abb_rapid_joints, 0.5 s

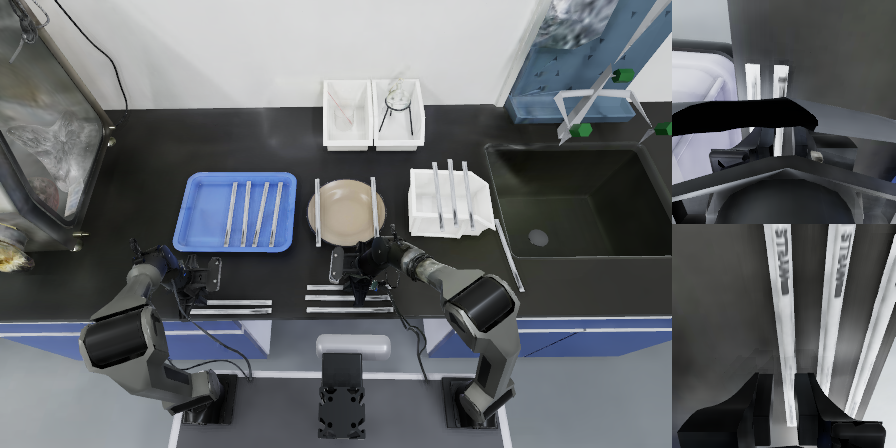R joints 35 110 -63 31 39 -75, 275 -22 31, 2 39 -92, -100 6 1, 14. L joints 20 93 -43 -10 49 112, 232 351 34, 1 -13 -99, 100 7 0, 14. Camera -82 -7 970, 49 2 -87, 1 -100 -1
T_ROB_R: MoveAbsJ [34.7,109.7,-62.9,31.3,38.7,-74.9], vmax, fine, tool0;
T_ROB_R: g_MoveTo 14.5;
T_ROB_L: MoveAbsJ [19.9,93.1,-43.4,-10.0,49.1,112.2], vmax, fine, tool0;
T_ROB_L: g_MoveTo 14.4;

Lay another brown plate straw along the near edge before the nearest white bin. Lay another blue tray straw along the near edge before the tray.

T_ROB_R: MoveAbsJ [30.1,108.2,-71.9,22.4,44.9,-53.9], vmax, fine, tool0;
T_ROB_R: g_MoveTo 27.6;
T_ROB_L: MoveAbsJ [13.8,97.0,-60.9,-10.0,58.7,87.4], vmax, fine, tool0;
T_ROB_L: g_MoveTo 27.8;
